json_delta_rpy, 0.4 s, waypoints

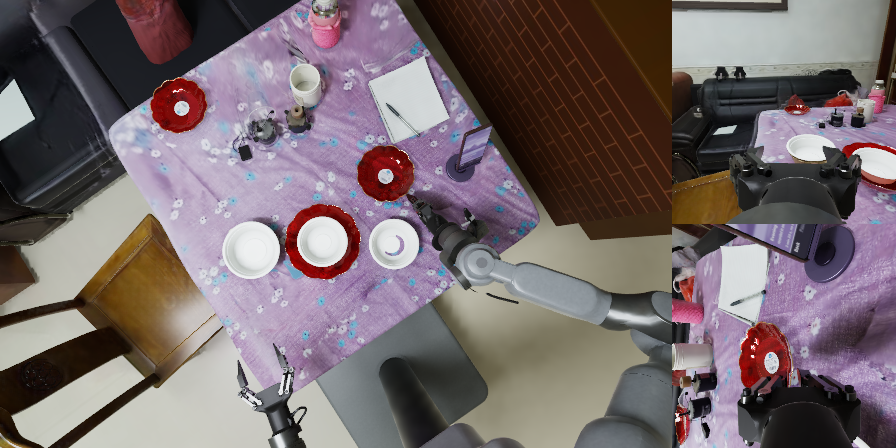R 528 -319 47, 70 -3 -72, -71 -15 -68, 18. L 420 215 200, 96 -13 -26, -14 -99 1, 89. Camera 502 -59 1148, 7 -5 -100, -55 -84 0

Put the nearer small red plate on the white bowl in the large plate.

{"right": {"position": {"x": 24.3, "y": -0.1, "z": -24.9}, "rotation": {"roll": 0.2, "pitch": -0.1, "yaw": -0.1}}}
